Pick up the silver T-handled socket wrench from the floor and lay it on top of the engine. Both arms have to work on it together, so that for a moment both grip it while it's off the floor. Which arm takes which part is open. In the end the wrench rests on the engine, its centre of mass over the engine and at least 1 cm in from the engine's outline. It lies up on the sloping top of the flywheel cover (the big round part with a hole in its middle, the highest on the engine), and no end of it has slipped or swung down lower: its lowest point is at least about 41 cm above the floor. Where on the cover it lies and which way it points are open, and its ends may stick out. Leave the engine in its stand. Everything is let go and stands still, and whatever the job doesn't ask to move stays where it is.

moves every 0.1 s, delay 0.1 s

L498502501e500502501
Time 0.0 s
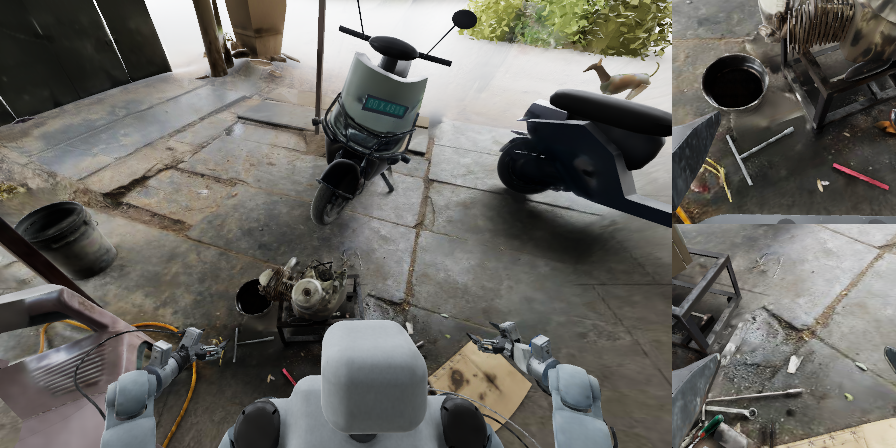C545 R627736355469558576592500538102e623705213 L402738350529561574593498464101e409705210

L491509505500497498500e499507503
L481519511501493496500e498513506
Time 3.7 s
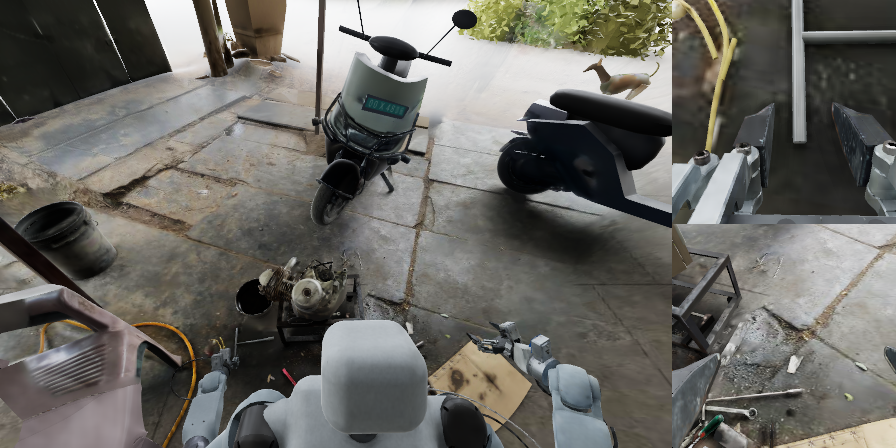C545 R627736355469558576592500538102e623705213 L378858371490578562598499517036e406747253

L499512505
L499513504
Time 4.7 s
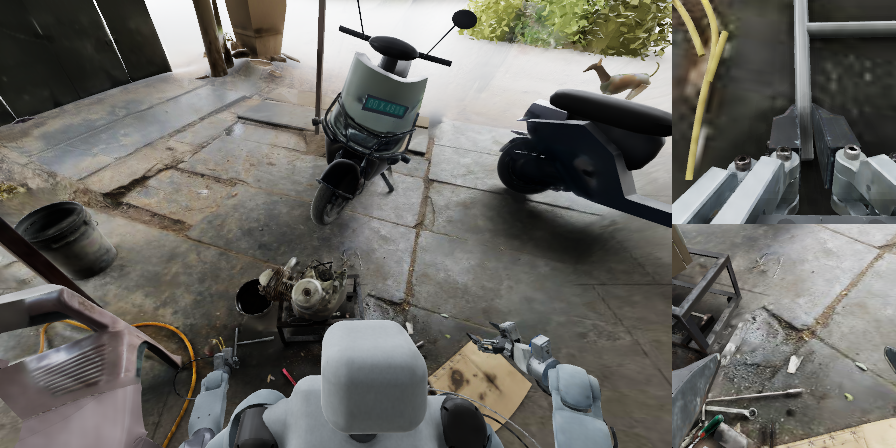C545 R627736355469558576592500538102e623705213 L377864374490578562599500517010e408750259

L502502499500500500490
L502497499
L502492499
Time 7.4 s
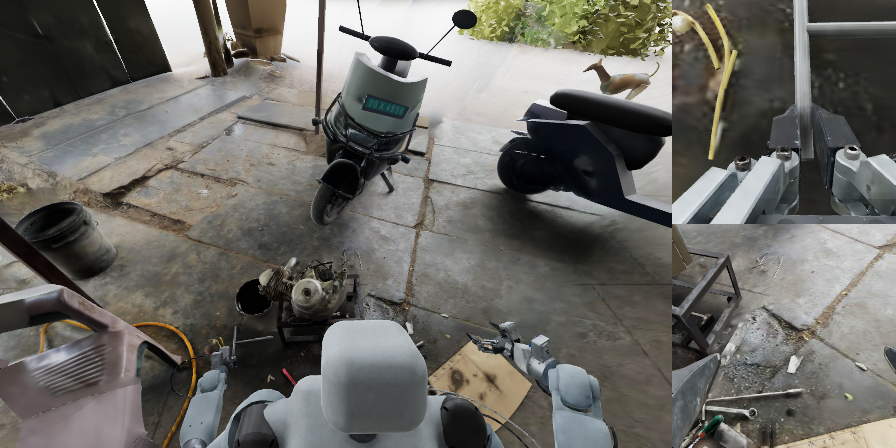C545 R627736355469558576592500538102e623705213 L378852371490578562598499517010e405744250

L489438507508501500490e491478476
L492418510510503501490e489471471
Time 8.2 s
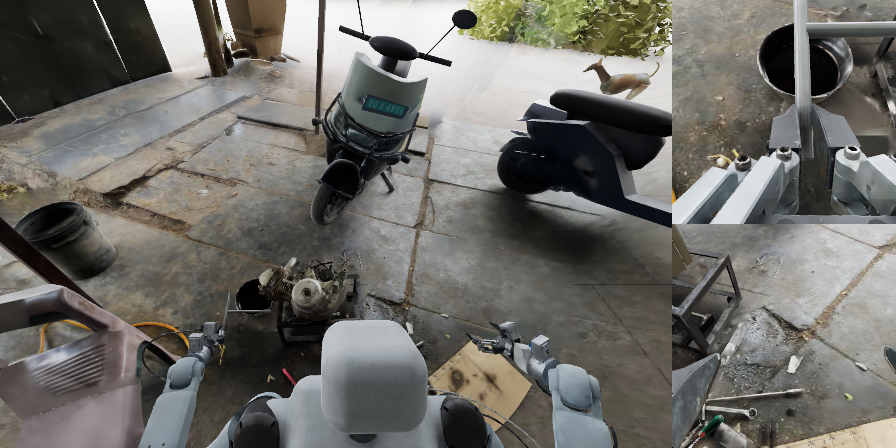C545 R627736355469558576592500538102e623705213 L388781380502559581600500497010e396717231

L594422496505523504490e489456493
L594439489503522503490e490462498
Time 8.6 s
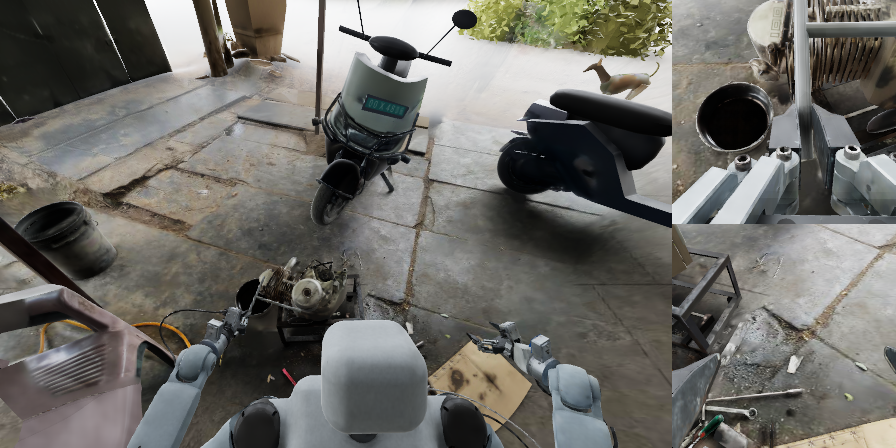C545 R627736355469558576592500538102e623705213 L423752378523555580595506469010e391701228

L541484488500510501490e497486501
L515494495500503501490e499495500
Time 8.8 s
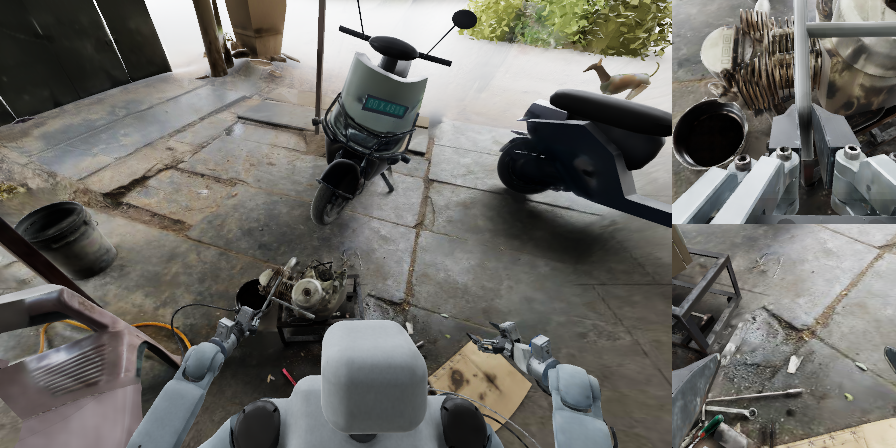C545 R627736355469558576592500538102e623705213 L435747375531555578591507459010e390697229

L503499499
hold
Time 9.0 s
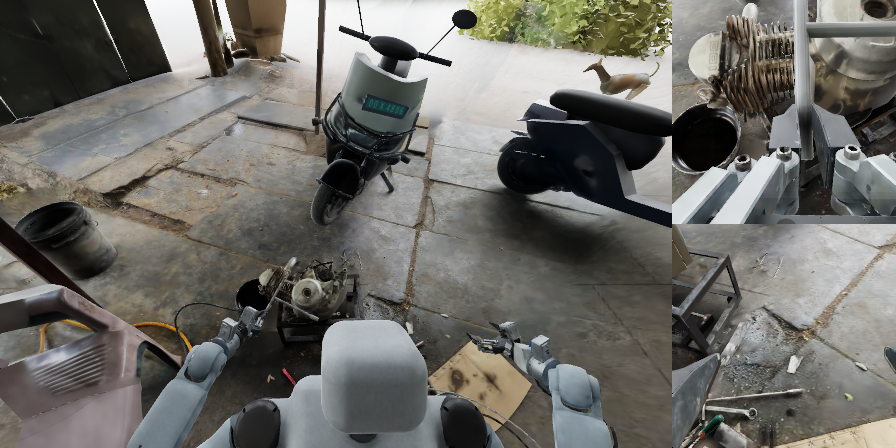C545 R627736355469558576592500538102e623705213 L437746375532555577590507458010e390696229

hold
hold
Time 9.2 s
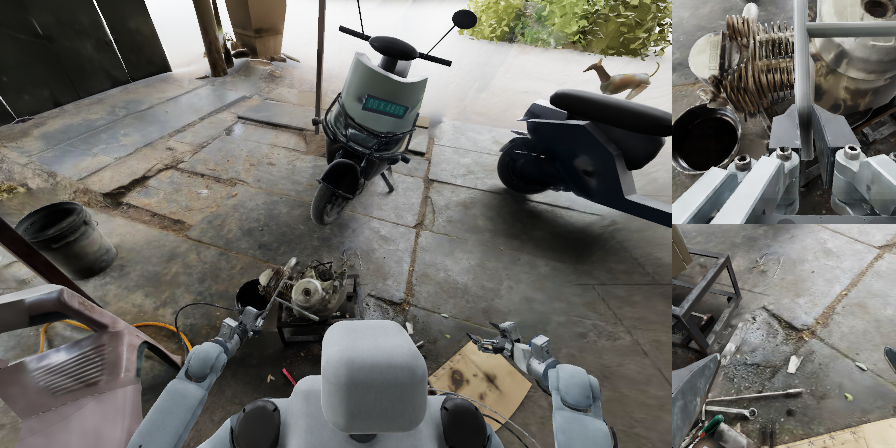C545 R627736355469558576592500538102e623705213 L437746375531555577590508458010e390696229

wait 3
R499499502e502499501
R495497509501498499500e508496506
R489495519501495497500e517491512
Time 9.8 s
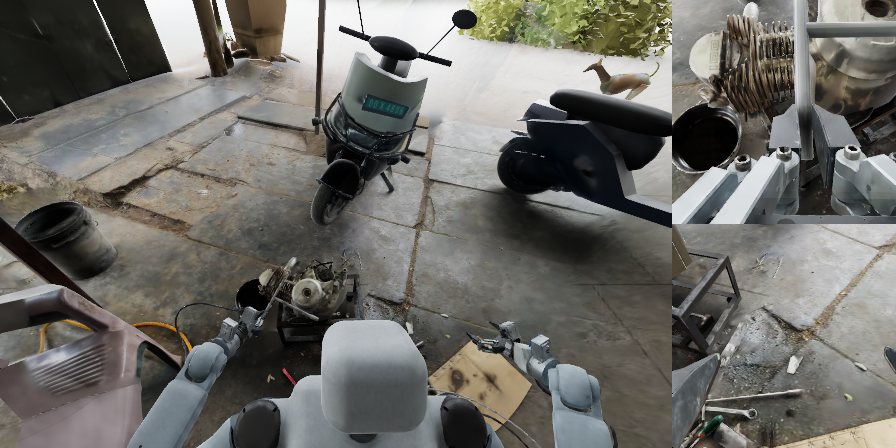C545 R627736356469557576592499538102e624704214 L437746375531555577590508458010e390696229

R481493527502493496500e525486520
R473491535503492495500e530483526
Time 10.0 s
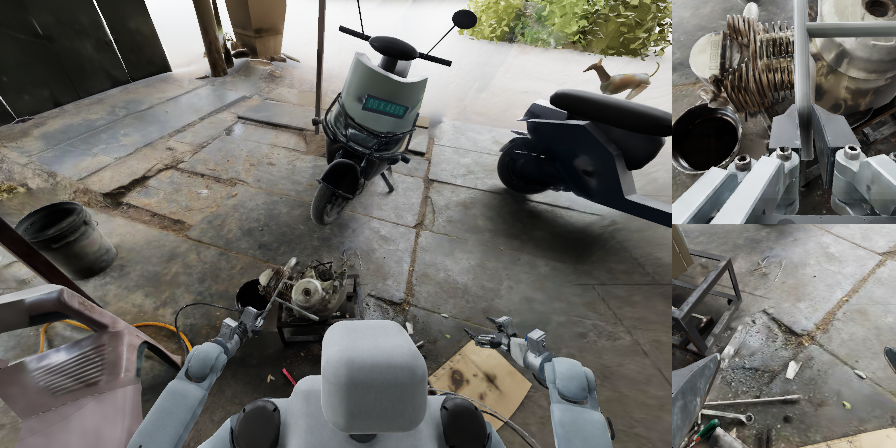C545 R624734360468557575591496542102e627702217 L437746375531555577590508458010e390696229

R464491540503490495500e535480534
R452491544503488496500e538477544
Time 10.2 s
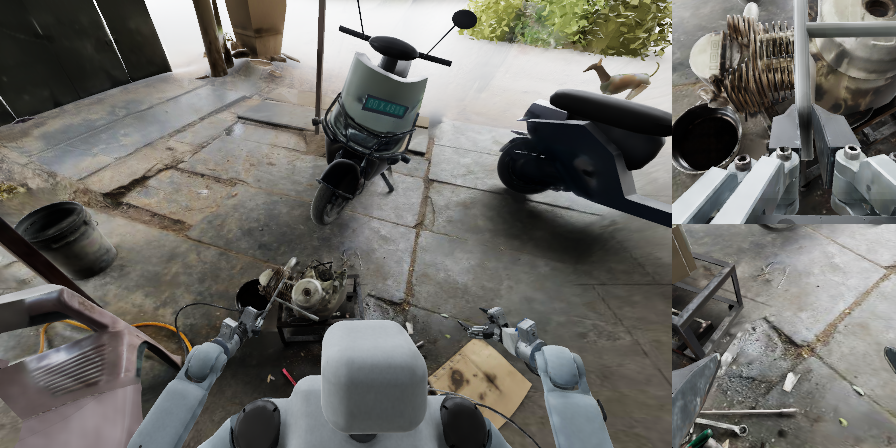C545 R619732368466557575588492546102e634699222 L437746375531555577590508458010e390696229

R443493545503487496500e538476552
R432495543504486497500e535477559
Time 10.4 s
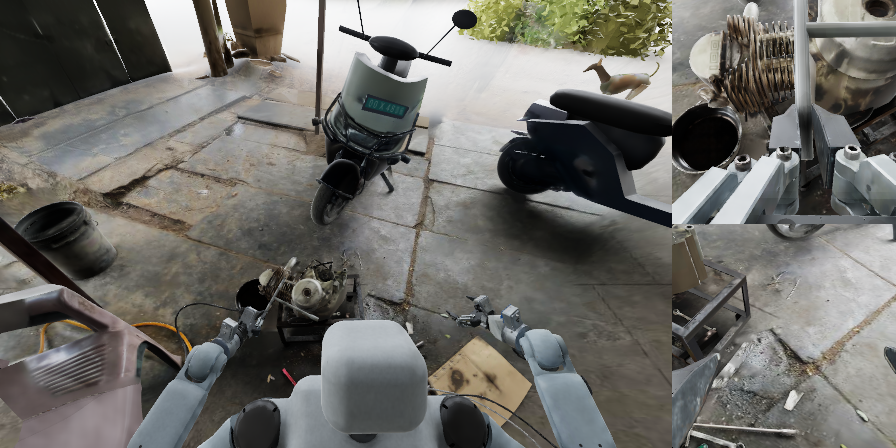C545 R609730377461556573584488553102e641694232 L437746375531555577590508458010e390696229

R421497540504485499500e531478567
R411501534503485500500e527479574
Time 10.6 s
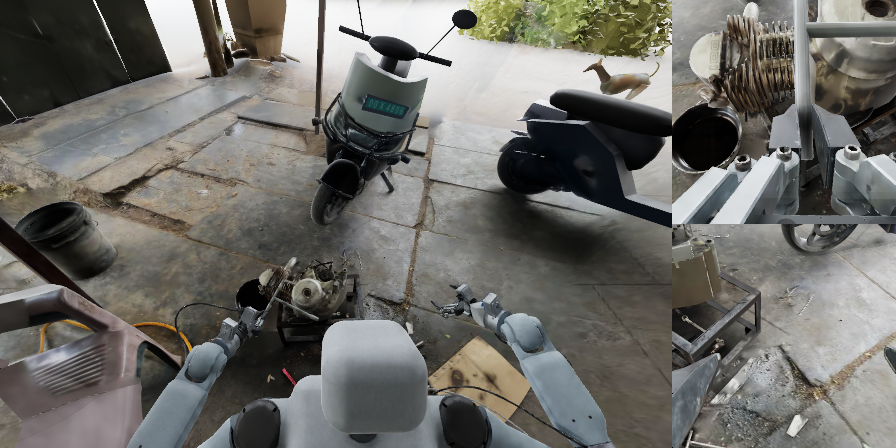C545 R595728387455554571578485560102e648690244 L437746375531555577590508458010e390696229

R404505526501485502500e520482580
R398507516500485503500e512487583
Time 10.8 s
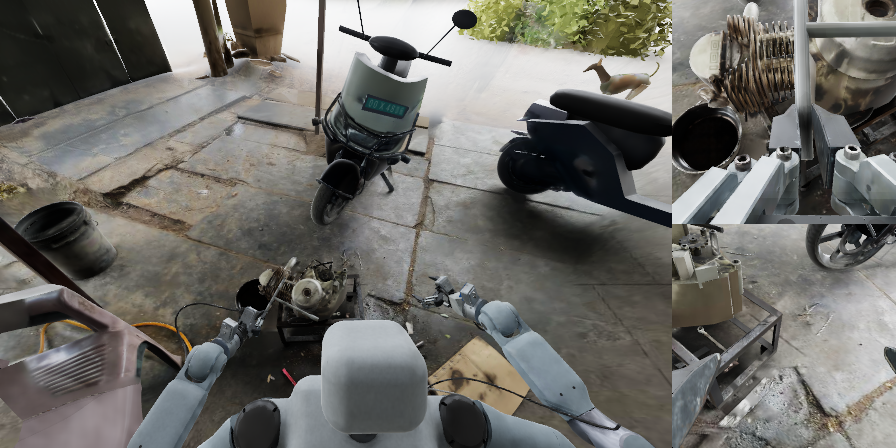C545 R577728393448552568572484568102e653686260 L437746375531555577590508458010e390696229

R396509507500486504500e504492584
R395511496499486506500e495497583
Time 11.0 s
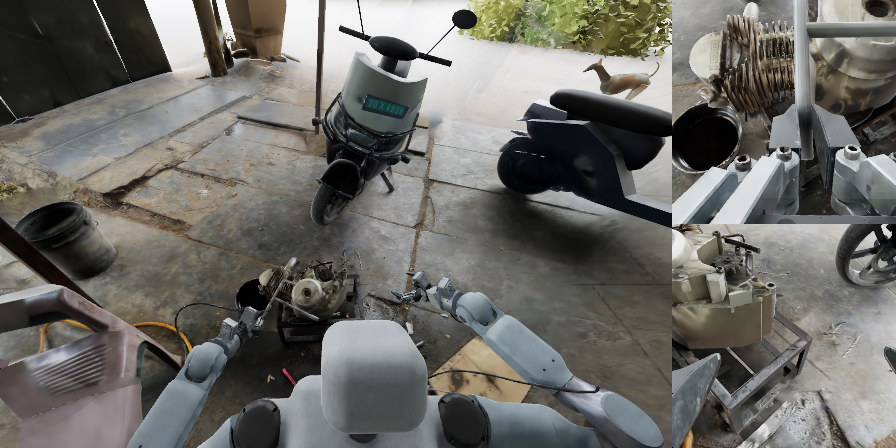C545 R556730397440550562565485574102e655683277 L437746375531555577590508458010e390696229

R398514486497487506500e488500581
R404515477495489506500e481504577
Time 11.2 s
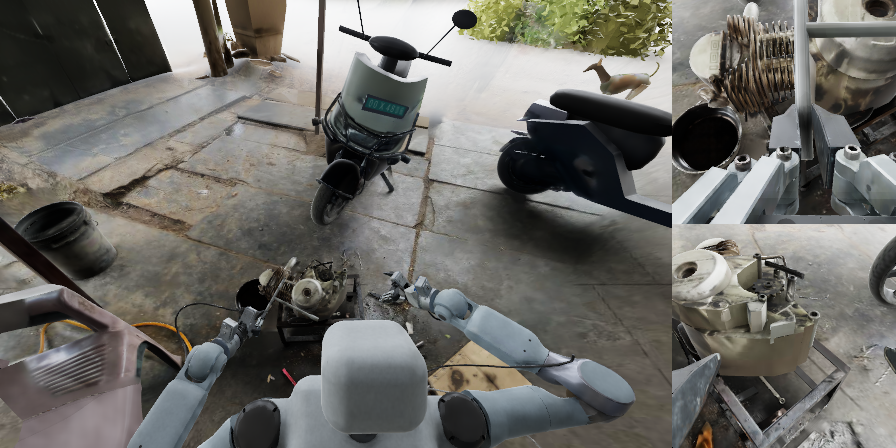C545 R535731396433548556559489580102e653683294 L437746375531555577590508458010e390696229

R409514470494490506500e475507571
R418514465494491506500e472510564
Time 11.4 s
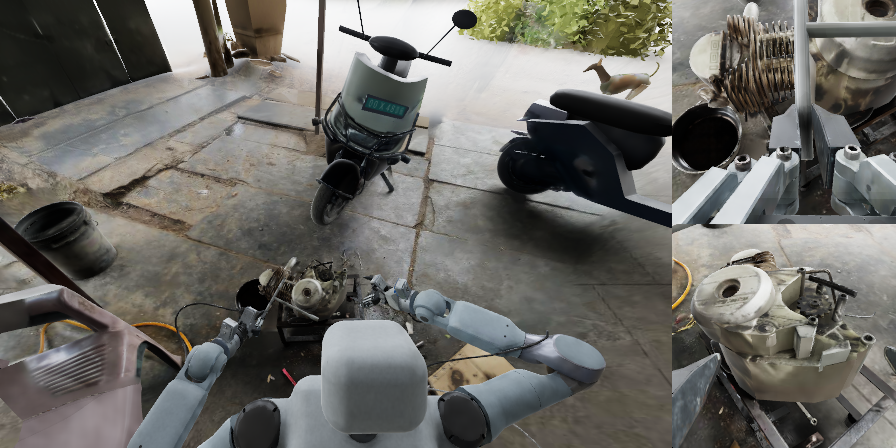C545 R516734391427547550554494584102e649684309 L437746375531555577590508458010e390696229

R427513462494492505500e470512556
R438512462494493504500e470512547
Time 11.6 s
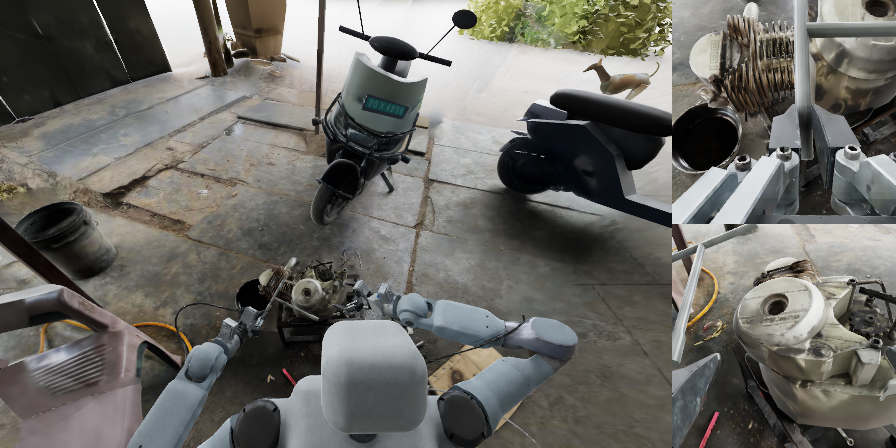C545 R501736385422545544549499587102e643685321 L437746375531555577590508458010e390696229

R448509464494494503500e472512539
R461508470495496502500e476510529
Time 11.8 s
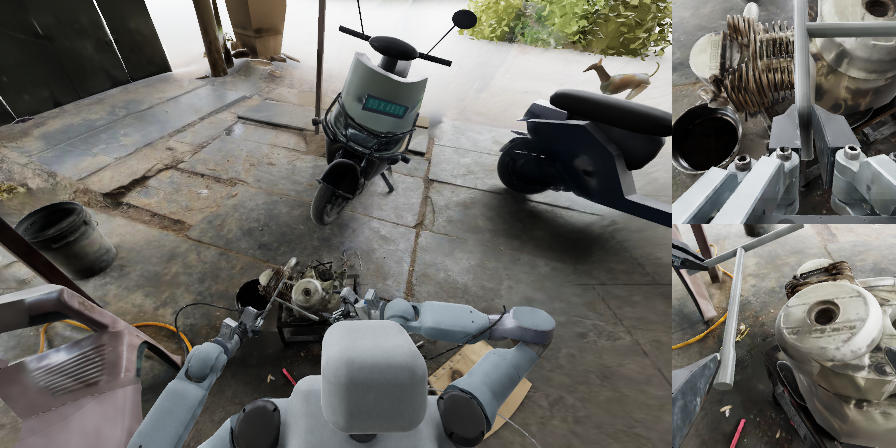C545 R489738377420545539545504589102e637688330 L437746375531555577590508458010e390696229

R472504477497497502500e482508520
R484502485498498501500e489505511
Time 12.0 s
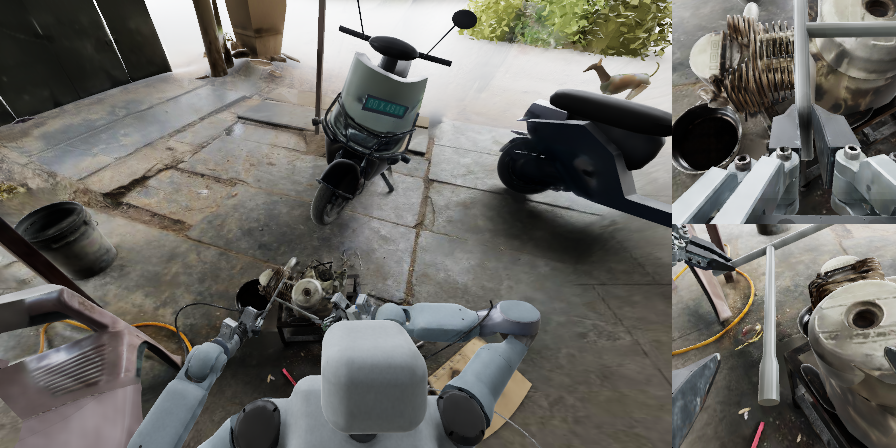C545 R482739372418545535543507590102e633690336 L437746375531555577590508458010e390696229

R493502493e496502504
R498501498
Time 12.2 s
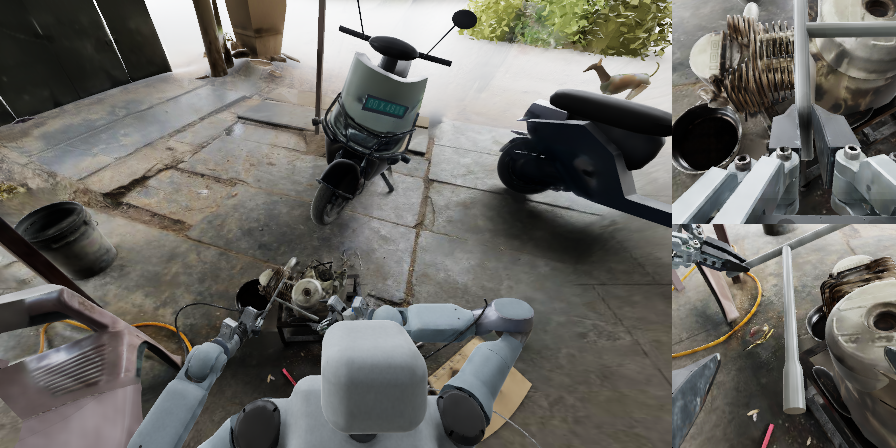C545 R479740370417545534542509590102e631690338 L437746375531555577590508458010e390696229

hold
hold
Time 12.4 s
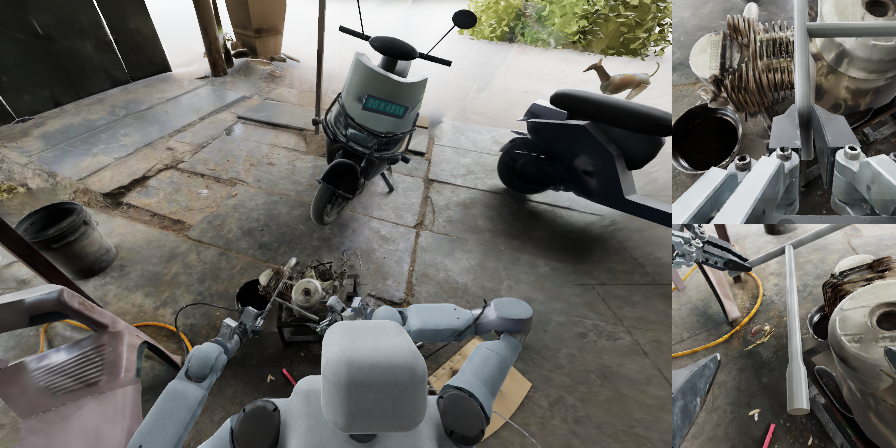C545 R479740369417545534542509591102e631691338 L437746375531555577590508458010e390696229

hold
R496502501500500500482
R493504503500500500482
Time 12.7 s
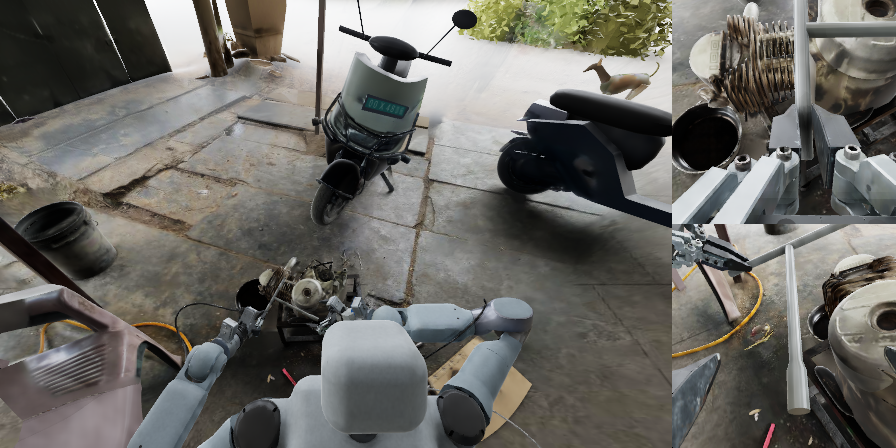C545 R479740369417545534542509591100e630691338 L437746375531555577590508458010e390696229

R493504503500500500486e491487511
R494504504500500500479e491482511
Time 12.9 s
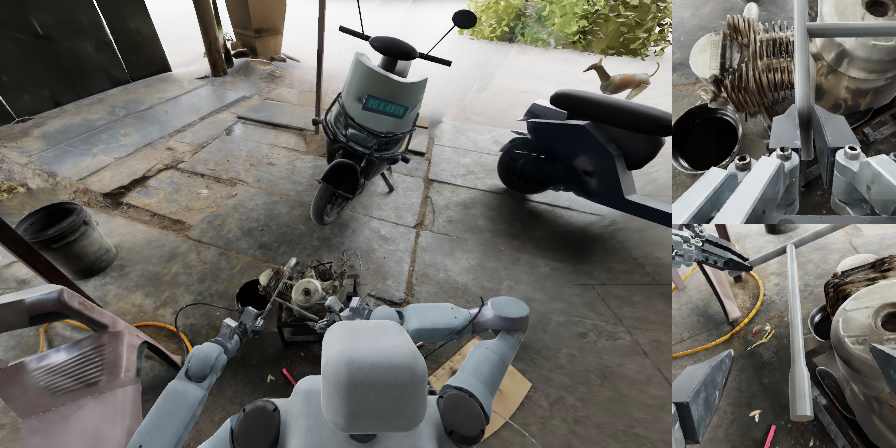C545 R477741369417545533541509591087e629691339 L437746375531555577590508458010e390696229

R495504504500500500482
R496504504500500500487
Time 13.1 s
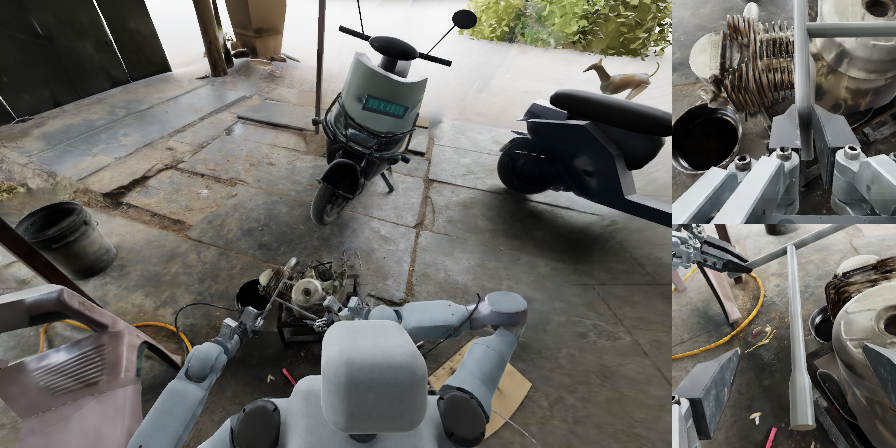C545 R476741370417545533541509591074e627687342 L437746375531555577590508458010e390696229

R496504503e492489507
R496504502500500500481e491487508
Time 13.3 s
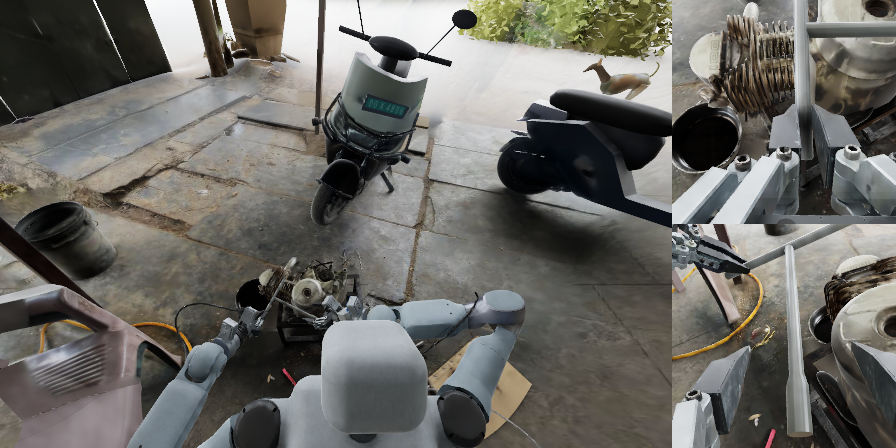C545 R475742371417545533541510591067e626686343 L437746375531555577590508458010e390696229

R496503502500500499481
R497503502500500499487
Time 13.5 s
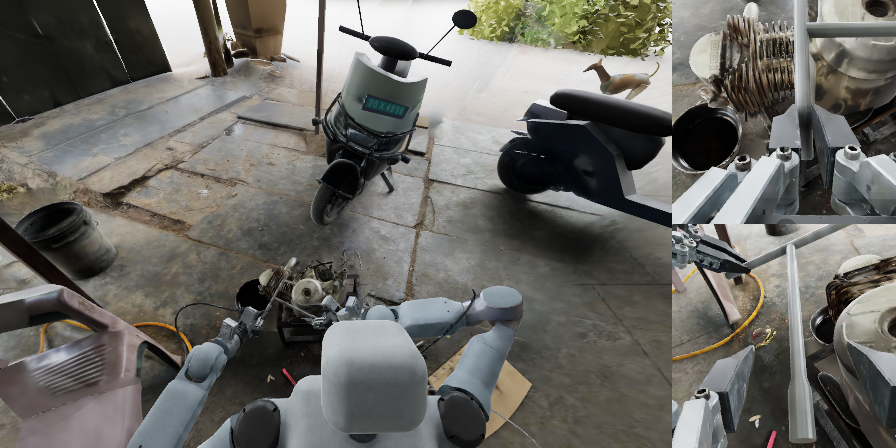C545 R474742371417545533541510591062e624684344 L437746375531555577590508458010e390696229

R496502502
R497502503
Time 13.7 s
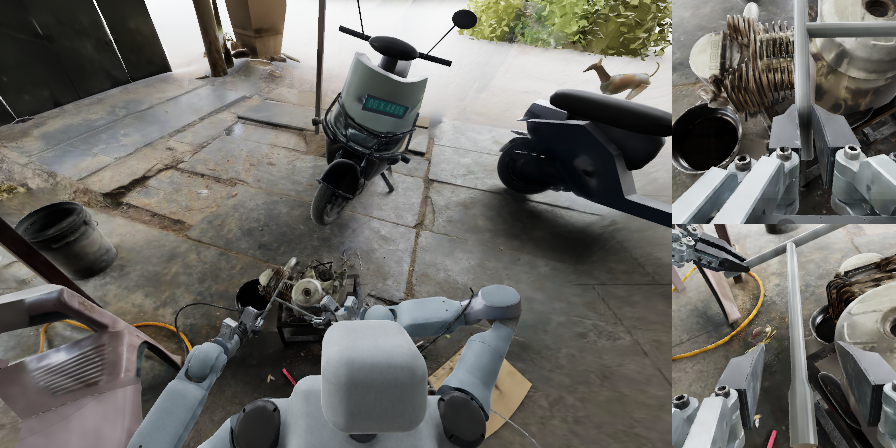C545 R473743371417545533541510591049e623684345 L437746375531555577590508458010e390696229

R497502502e494492505
R497503502500500500482e493491505
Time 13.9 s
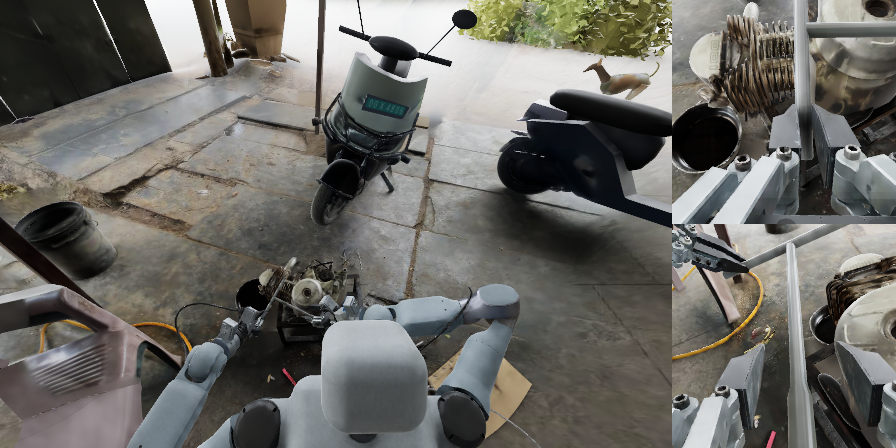C545 R472743372417545533541510591049e622684346 L437746375531555577590508458010e390696229

R497503502501500500482
R497503503500500500487
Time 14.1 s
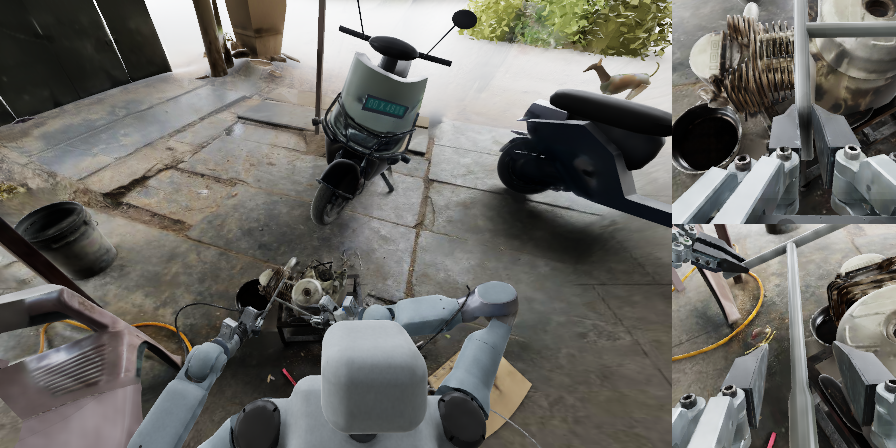C545 R472744372417545533541509591039e621682347 L437746375531555577590508458010e390696229

R496503502
R496503502
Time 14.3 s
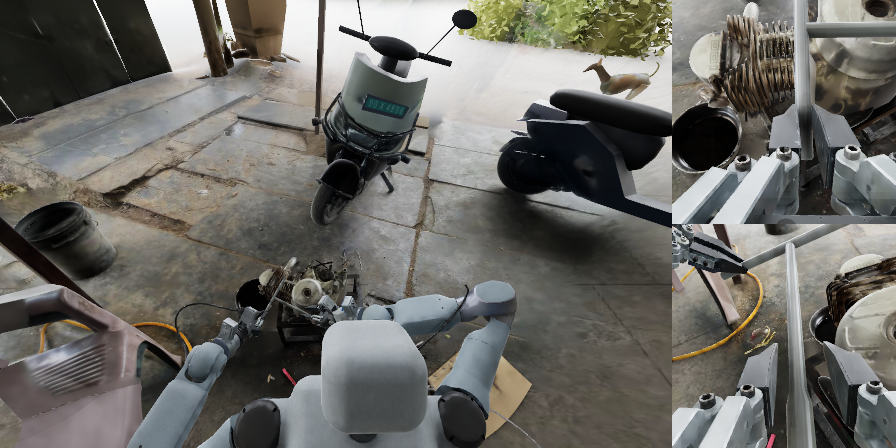C545 R471744372417545533541509591031e620682347 L437746375531555577590508458010e390696229

R497502501
R498501501500501500469e496495503
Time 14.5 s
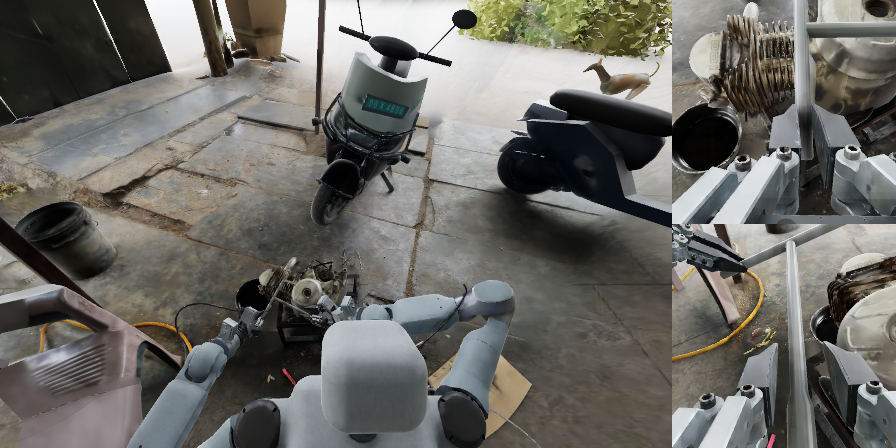C545 R470745372417545533541509591031e620682348 L437746375531555577590508458010e390696229

R499500501500501500469e497495502
R500500500501500500479
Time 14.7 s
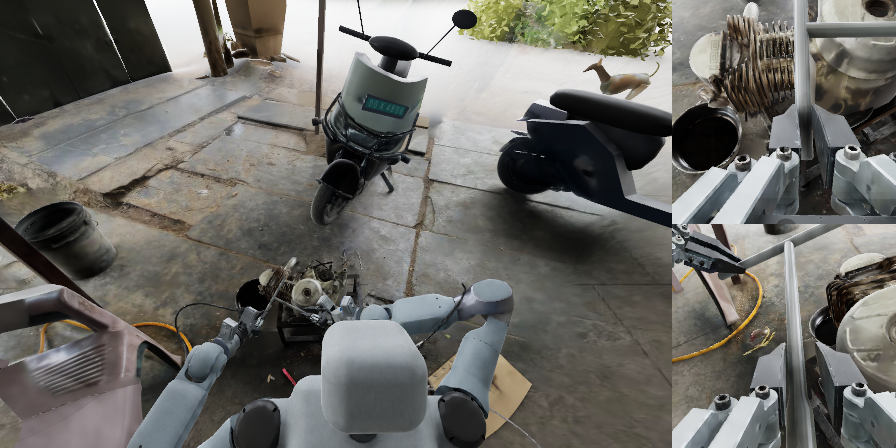C545 R470745373417545533541510590017e619682348 L437746375531555577590508458010e390696229

R501500501501500500487
R501500501500500500487
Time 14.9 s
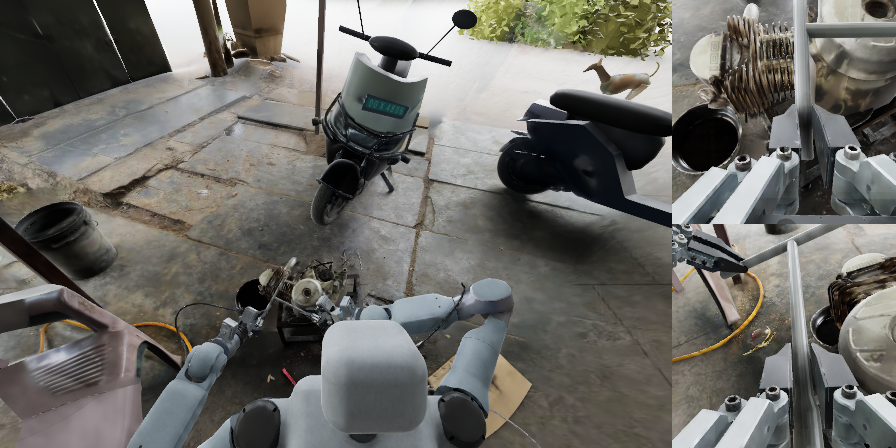C545 R470745372417545533541509591014e619682349 L437746375531555577590508458010e390696229

R501500502500500500487
R501500502
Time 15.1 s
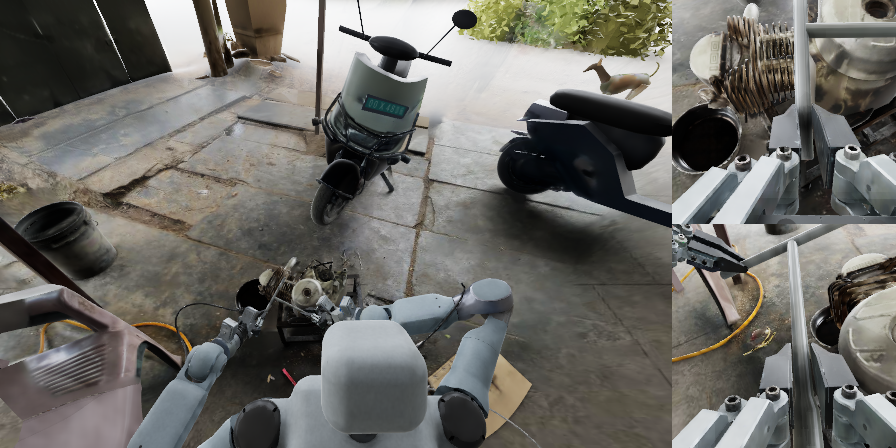C545 R470745372417545533541509591014e619682349 L437746375531555577590508458010e390696229

R501500502
R501499502
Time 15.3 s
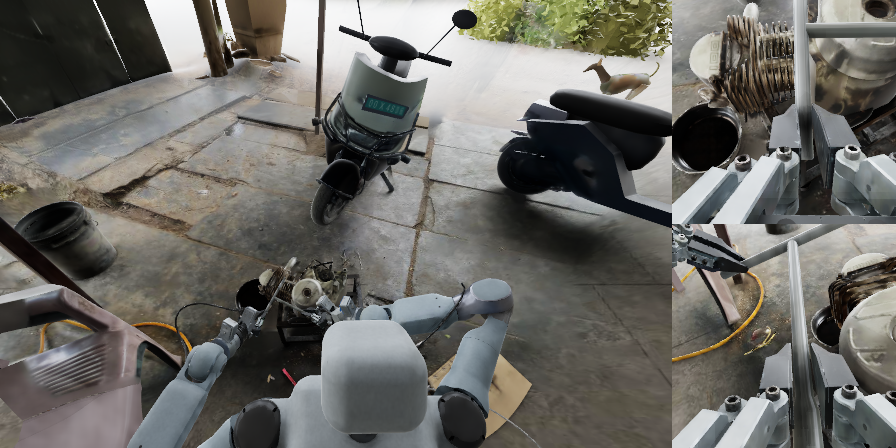C545 R470745372417545533541510591014e619682349 L437746375531555577590508458010e390696229

R501499502
R501499502
R501499502
R501499502
R501500501
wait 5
L499500500500500500514
L499500500500500500510
L499500500500500500508
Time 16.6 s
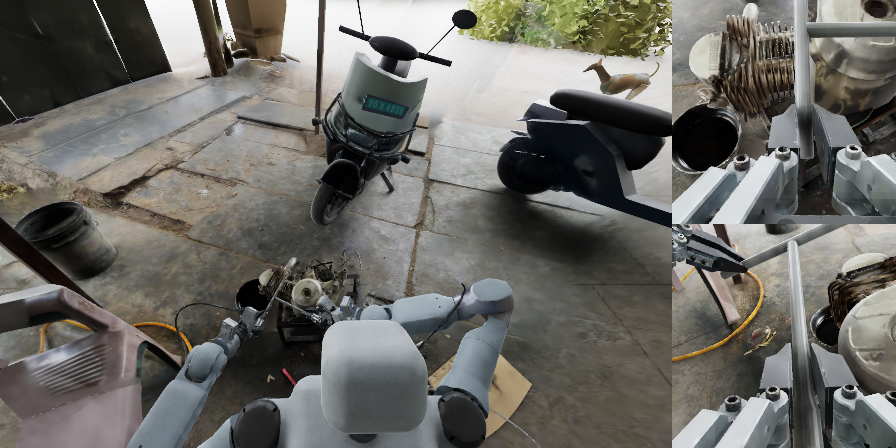C545 R470745373417545533542509590014e619681349 L437746375531555577590508458014e390696229

R498498498
R498498498
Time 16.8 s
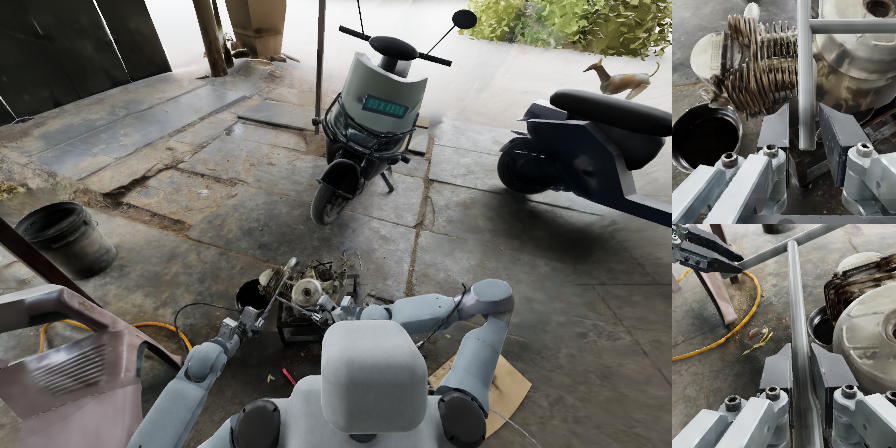C545 R471746373417545534542509590014e619681348 L437746375531555577590508458019e390696229

R498498498
R498499498
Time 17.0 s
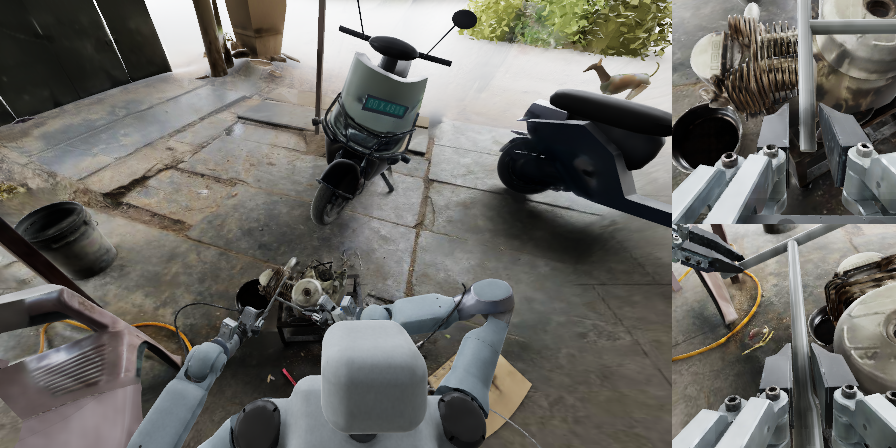C545 R471745373417545534542509590014e619681348 L437746375531555577590508458019e390696229

R498499499 L500496497500500500507
R498499499 L499492495500500500507
R498499498 L498490494500500500511
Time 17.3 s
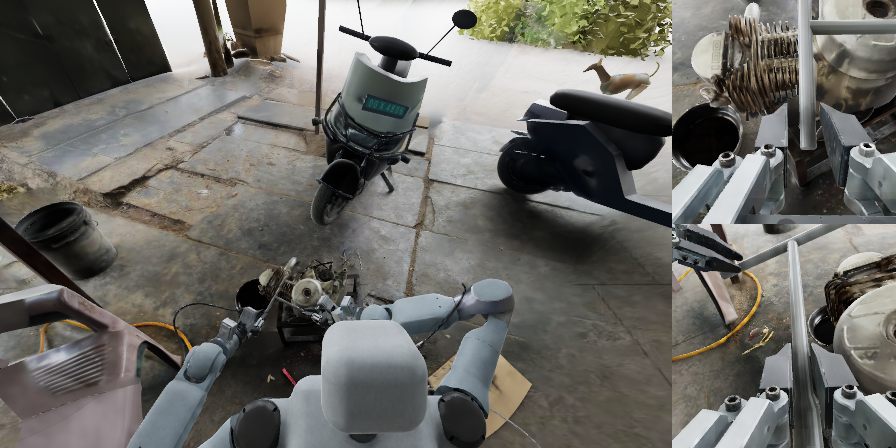C545 R471745373417545534542509590014e619681348 L436745374531555577590508458022e391696228

R498499498 L498489493500500499508e504489492
R502499500 L498489493500500499508e503486492
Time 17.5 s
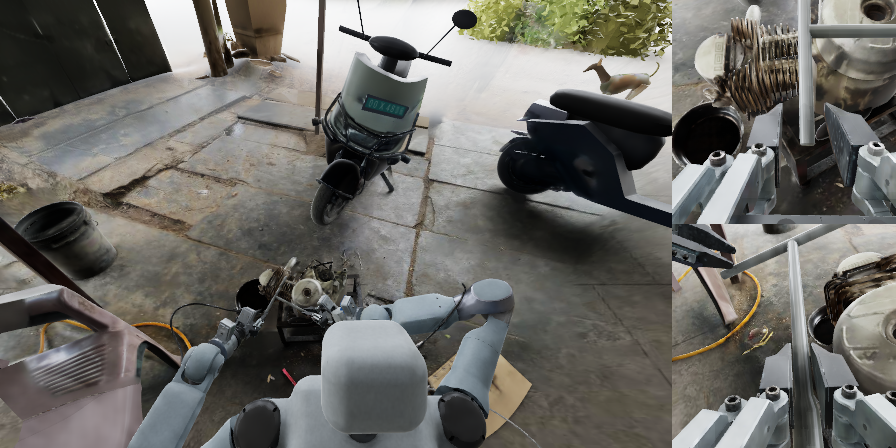C545 R471745373417545534542509590014e619681348 L436743373531555577590508458029e392695226

R506499502 L498491493
R510500506 L499490493
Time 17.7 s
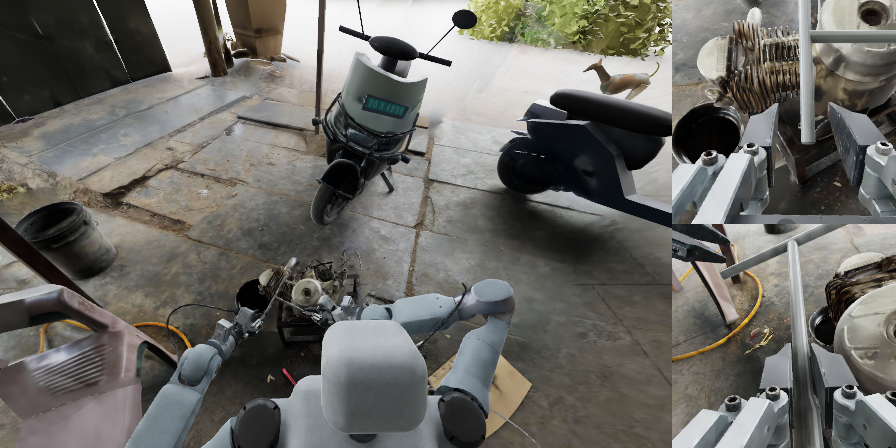C545 R471745373417545533541509591014e620681348 L435741371531555577591507458033e393693224

R510501506 L499490493
R510501506 L499490493e504487493
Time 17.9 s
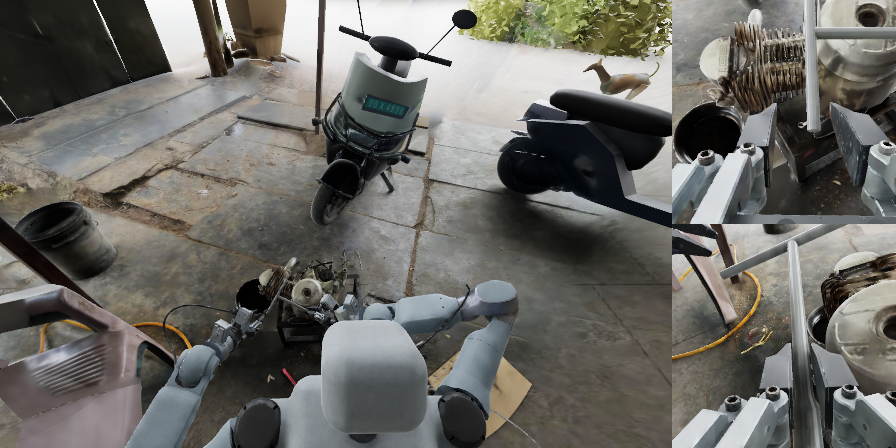C545 R473745375417545533541509591014e622681346 L435739370531555577591507458034e394692222

R510501505 L498490493e504483493
R510501506 L498491493
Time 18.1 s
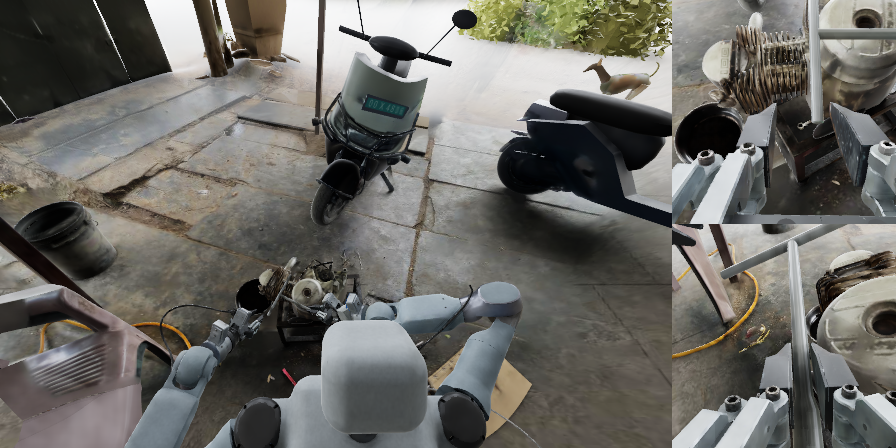C545 R475746376417545533541509591014e623681345 L434737369532555577591507458034e395690221

R509501506500499501490 L498490493
R509501506 L499490493500501500505
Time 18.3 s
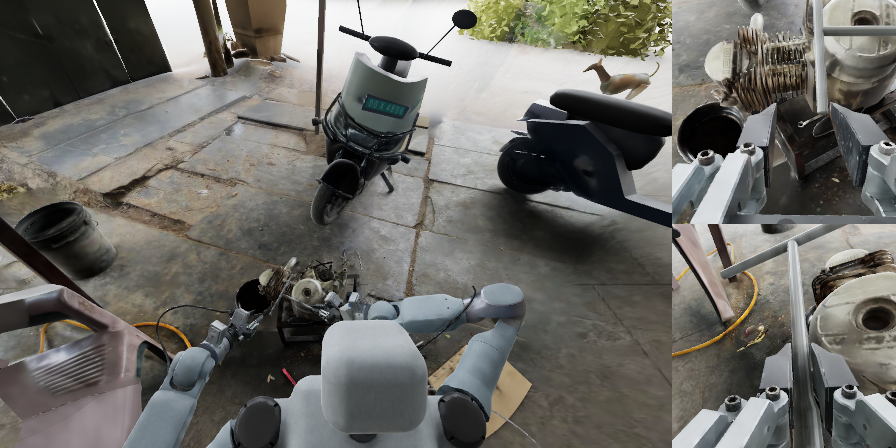C545 R477746377417545533541509591014e625681344 L434735367532555577591507458034e396689219

R510500506 L499490494500501500505e505487493
R510500506 L499494497e502485497
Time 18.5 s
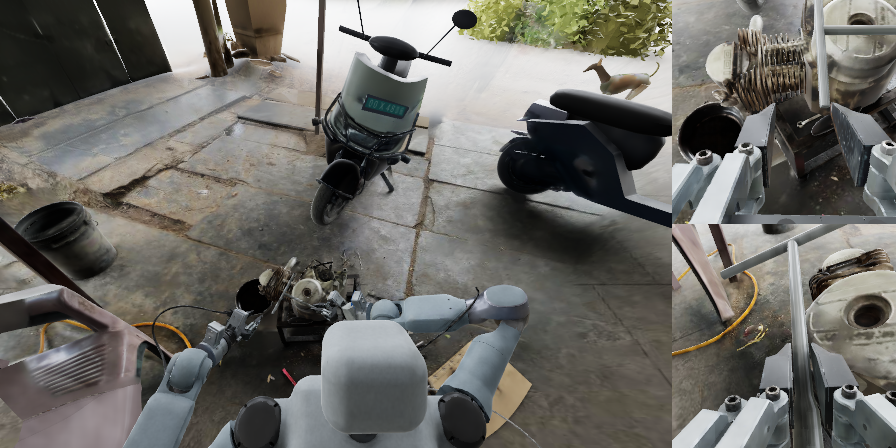C545 R479746378417544533541510591014e627680342 L433733366532555577590507458037e398688218

R509500506 L500499498
R510501506
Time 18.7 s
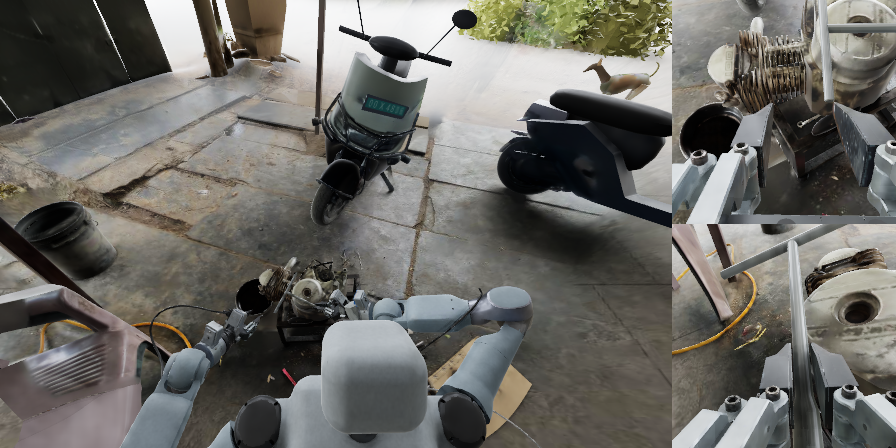C545 R481747379416544533541510591014e628680341 L433732366532555577590507457039e398685217

R510500506
R510500506499500501490
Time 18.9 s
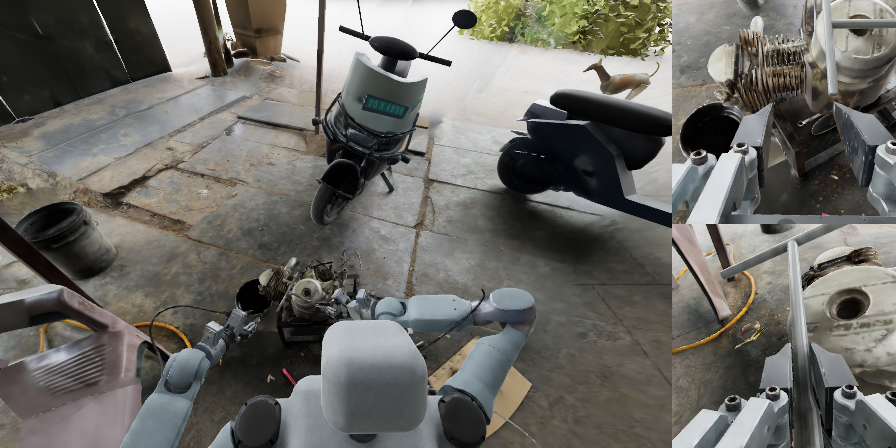C545 R483747380416544533541510591014e630680339 L433732365532555577590507457039e398685217

R509500506
R510501506
